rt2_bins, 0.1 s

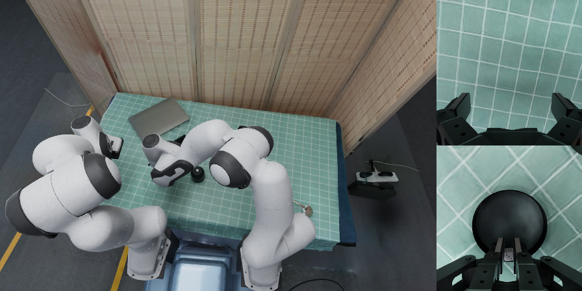R 321 238 34, 0 0 -100, -77 -64 0, 10. L 320 464 133, 0 0 -100, -100 -1 0, 85. Camera -137 -45 1171, 49 2 -87, 8 -100 2

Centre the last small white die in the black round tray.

0 129 127 133 128 128 128 254 128 128 128 128 128 128 0
